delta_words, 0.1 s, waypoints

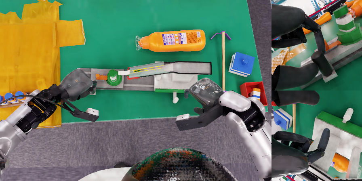R 200 852 170, -16 99 -1, -55 -8 83, 45, tips 26 117 127, 35 132 154, 23 95 76, -2 102 77, -25 106 74. L -181 936 239, 18 97 19, -67 26 -70, 18, tips 43 -131 97, 47 -127 145, 20 -97 66, 0 -104 68, -17 -108 66. Camera 985, 0 97 24, 100 0 0

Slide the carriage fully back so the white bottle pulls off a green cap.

R right 0 tipaway 0 open 5t500501499i500498499m500500500r500500500 L left 36 tipaway 0 close 8t500500500i500501500r500500500
